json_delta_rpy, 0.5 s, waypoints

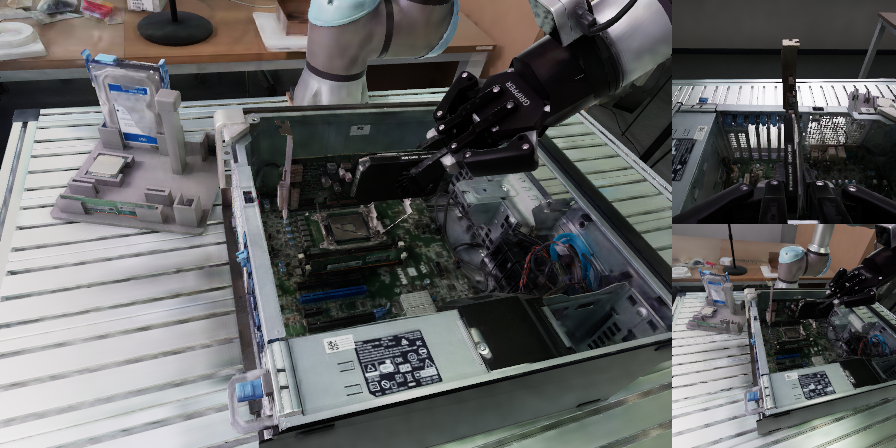R 452 -74 251, -5 -76 -65, -100 5 1, 16. Camera 737 -292 512, -62 30 -72, 30 94 13

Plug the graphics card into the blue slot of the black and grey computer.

{"arm": {"position": {"x": 2.7, "y": -0.2, "z": -109.3}, "rotation": {"roll": -0.1, "pitch": -2.7, "yaw": 0.0}, "grip": 0.00}}
